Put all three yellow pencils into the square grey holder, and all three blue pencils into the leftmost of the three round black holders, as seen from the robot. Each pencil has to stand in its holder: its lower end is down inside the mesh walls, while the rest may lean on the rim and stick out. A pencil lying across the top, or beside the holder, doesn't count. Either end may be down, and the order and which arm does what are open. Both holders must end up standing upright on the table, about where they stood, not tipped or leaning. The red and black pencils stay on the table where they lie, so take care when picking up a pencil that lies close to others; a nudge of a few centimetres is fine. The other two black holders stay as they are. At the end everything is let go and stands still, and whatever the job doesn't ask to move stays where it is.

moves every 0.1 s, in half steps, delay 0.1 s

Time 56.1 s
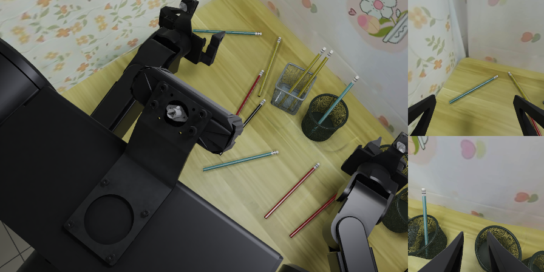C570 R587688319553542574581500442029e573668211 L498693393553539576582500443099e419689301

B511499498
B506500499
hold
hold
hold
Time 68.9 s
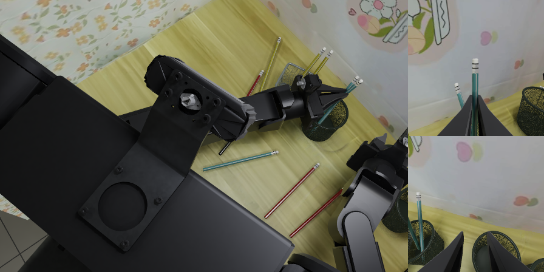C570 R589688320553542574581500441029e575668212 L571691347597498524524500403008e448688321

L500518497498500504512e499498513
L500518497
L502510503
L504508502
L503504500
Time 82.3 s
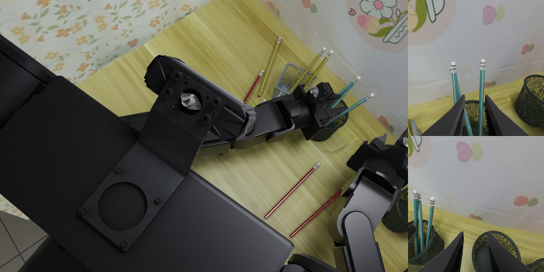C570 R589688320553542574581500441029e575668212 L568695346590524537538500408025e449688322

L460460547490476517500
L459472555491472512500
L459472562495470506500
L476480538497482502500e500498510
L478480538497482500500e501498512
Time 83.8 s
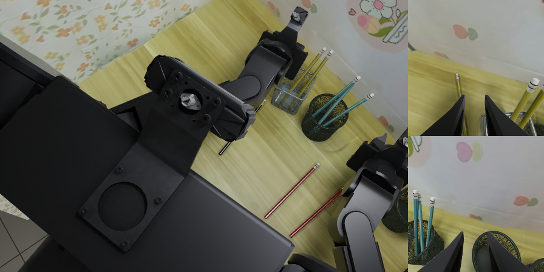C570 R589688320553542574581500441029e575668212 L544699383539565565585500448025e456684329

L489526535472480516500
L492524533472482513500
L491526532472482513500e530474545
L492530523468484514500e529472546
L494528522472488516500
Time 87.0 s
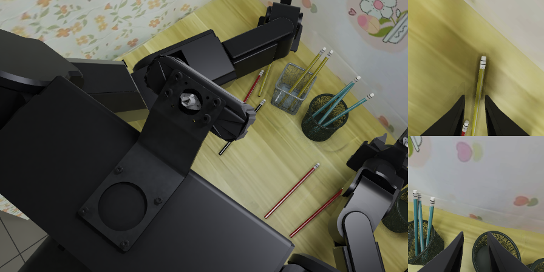C570 R589688320553542574581500441029e575668212 L539726396504597522597501477025e473670348

L510526483
L511520485
L506518488
L506516491e505494506
L507510490497500500475e505494506
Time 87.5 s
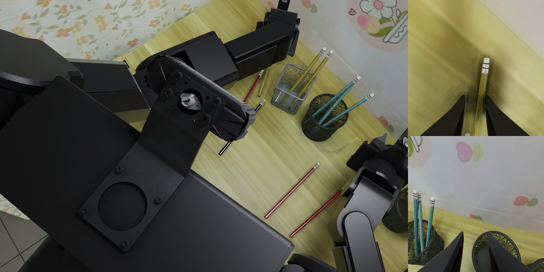C570 R589688320553542574581500441029e575668212 L540730395506598520598499478025e474669348

L501506494501502504475
L495510494500500503488
L498508494500502503494
L498508494500500503494
L498508494500500503494
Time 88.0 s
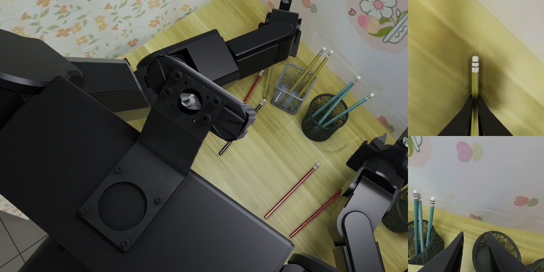C570 R589688320553542574581500441029e575668212 L541730394505598520597499477007e475668349

L498490494
L498472494
L507448500512506493494
L510432510529512489494
L506420495529514486494
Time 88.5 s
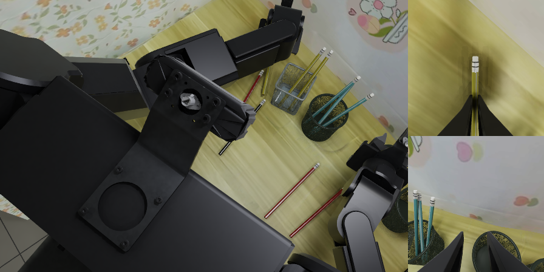C570 R589688320553542574581500441029e575668212 L540722396505596528597502474007e472669349

L506412481528516487494
L508394474530516483494e451508514
L508386464529516482494e456502518
L504394448530518483494
L504408428527518483494
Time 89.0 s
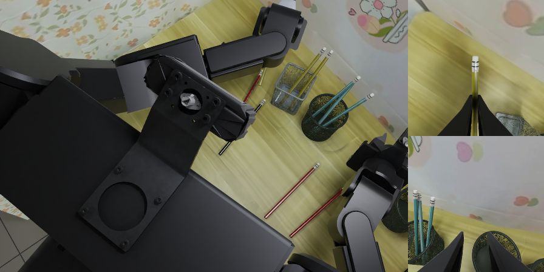C570 R589688320553542574581500441029e575668212 L539699391516585550594503465007e462672350

L501434417521518485494
L498450422517516485494
L494462435515512487494
L496478454507508490494
L496484461505508494494
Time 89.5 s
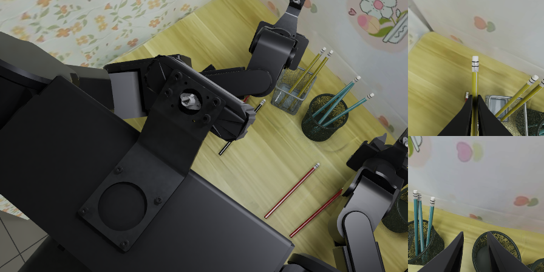C570 R589688320553542574581500441029e575668212 L539689375528575560590501456007e457676347

L494484465507506492494
L495488459506506491494e485528459
L493494463505506494494e484530455
L497496465498504494494
L503484473501504492494
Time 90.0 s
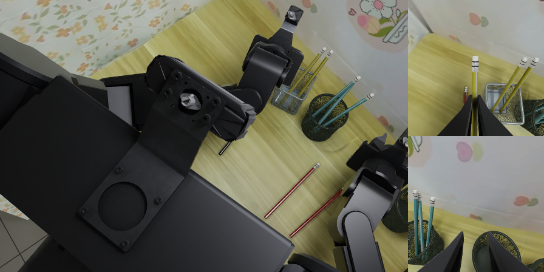C570 R589688320553542574581500441029e575668212 L536689369531570564589503454007e454679341

L504482475503504490494
L504484472502504493494e498518464
L502492469501504494494e495522456
L502492472496502491494
L501488487500500493494
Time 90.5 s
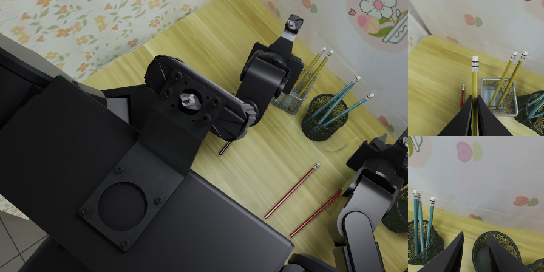C570 R589688320553542574581500441029e575668212 L537688365534568565588503452007e453682337

L501486494500500493494
L501490494
L500490493
L500490493
L500490493
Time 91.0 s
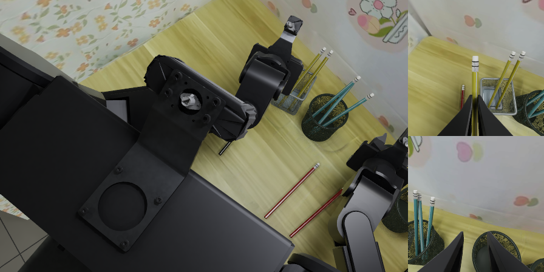C570 R589688320553542574581500441029e575668212 L537686365535566566588502452007e453682336

L501494494
L501498494
L502500496
hold
hold
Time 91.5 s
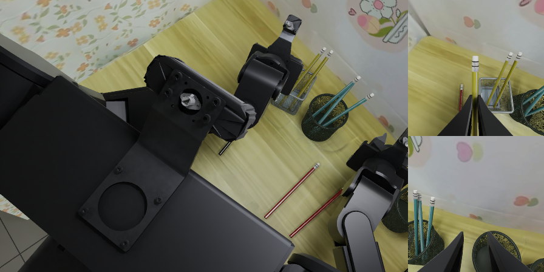C570 R589688320553542574581500441029e575668212 L537686365536567565588500452007e453682335

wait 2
L511488502512506493494
L524476505525512487494
L530470503528516484494
L530470508529516486494
L531468512531514485494
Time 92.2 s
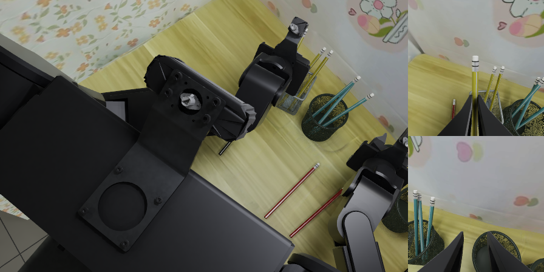C570 R589688320553542574581500441029e575668212 L544679365550548572583498444007e453682336

L537468513528514484494
L539474513528514484494
L543472521530514483494e501496512
L535488521529512486494e496498508
L528496524525510484494
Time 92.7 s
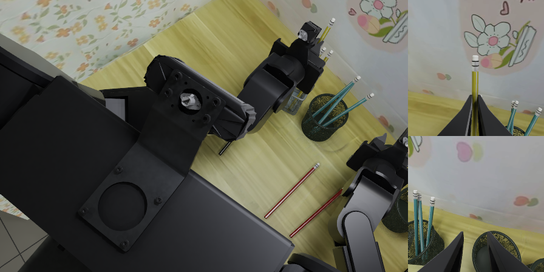C570 R589688320553542574581500441029e575668212 L556668366569514571572496431007e452682337

L515528517515506494494
L499554518506498505494
L493578515502496509494
L493596508500498510494
L494590505500498510494
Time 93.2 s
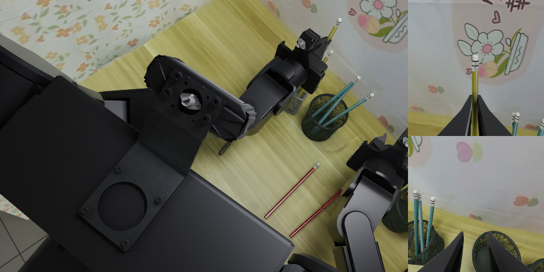C570 R589688320553542574581500441029e575668212 L557676366571508570571497429007e451683335

L495576506502498509494
L498562507499498506494
L498558504499498506494
L497550502499498506494
L497546502499498506494
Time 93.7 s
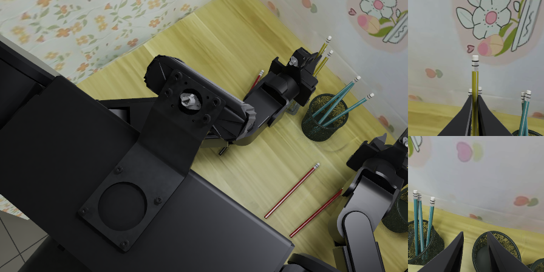C570 R589688320553542574581500441029e575668212 L557688367570509571571498430007e449685332

L498534504
L500532503
L500530503
L500532503
L497534502
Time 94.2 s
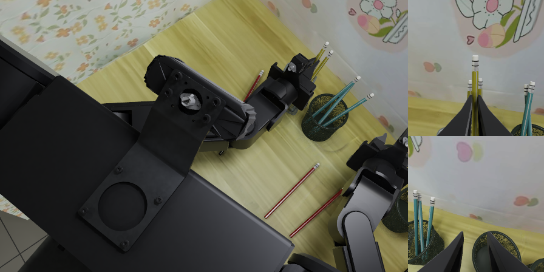C570 R589688320553542574581500441029e575668212 L557691366570508571571498430007e449685330

L497534502
L497528502
L498522504499500506514
L498516504501500504514
L498514504501500504512
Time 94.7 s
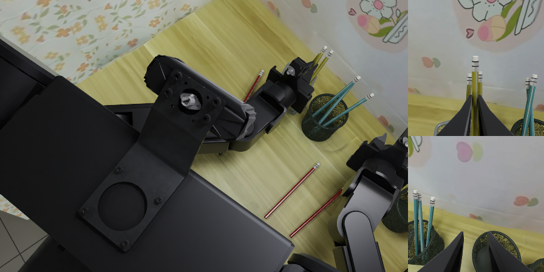C570 R589688320553542574581500441029e575668212 L557694366570509571571499430019e449685329

L498516504
L496516505
L498512504
L498506504
hold
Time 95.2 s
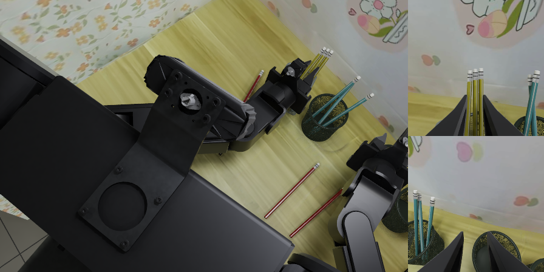C570 R589688320553542574581500441029e575668212 L557695366570510571571500430019e448685330

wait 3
L479482481490500510510
L459464461480500520510
L449418438479504513506
L450408425478504511500
L451414427477504512500
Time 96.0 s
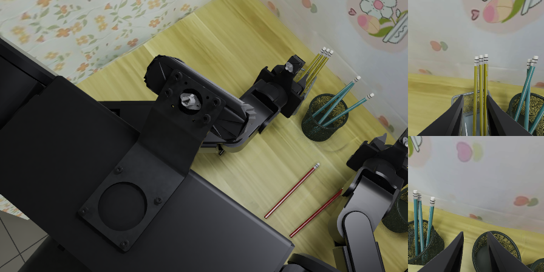C570 R589688320553542574581500441029e575668212 L546690359563536569573504432029e445685332

L454426434477504512500
L476446463487504502500e496502495
L497466485497504492500e497504492
L498488497
L497494492
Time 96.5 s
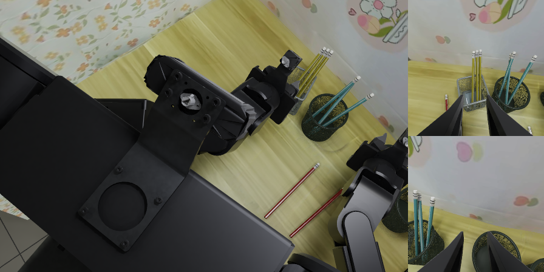C570 R589688320553542574581500441029e575668212 L541682351561547564572502430029e443684333

L498492494
L498492494
L499494496
L499496498
hold
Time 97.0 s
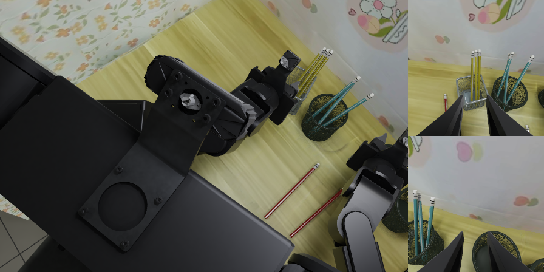C570 R589688320553542574581500441029e575668212 L540681350562547563571501430029e443685332

hold
hold
hold
hold
hold
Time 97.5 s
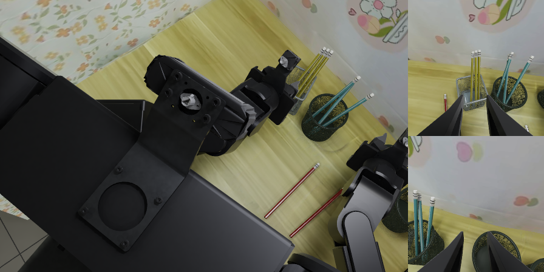C570 R589688320553542574581500441029e575668212 L540681350562547563571500430029e443685332

hold
hold
hold
hold
hold
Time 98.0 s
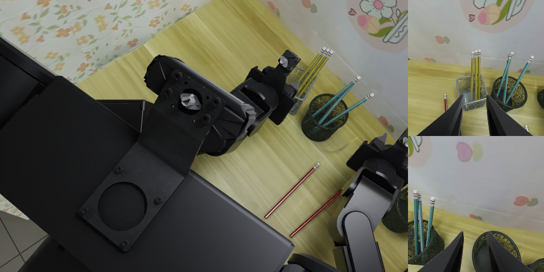C570 R589688320553542574581500441029e575668212 L540681350562547563571500430029e443685332

hold
hold
hold
hold
hold
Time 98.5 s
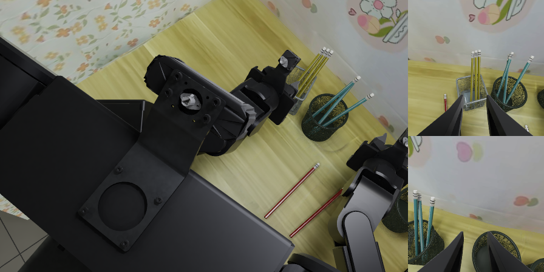C570 R589688320553542574581500441029e575668212 L540681350562547563571500430029e443685332

done
